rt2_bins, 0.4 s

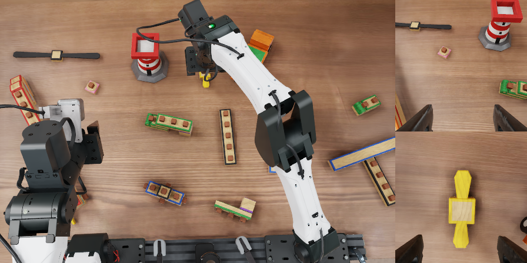R 482 -18 76, 26 1 -96, 7 -100 1, 60. L 263 250 227, 77 1 -63, 1 -100 0, 49. Camera 27 25 885, 31 -2 -95, -3 -100 1

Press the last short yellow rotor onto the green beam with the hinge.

0 129 127 105 128 130 124 88 128 128 128 128 129 128 122
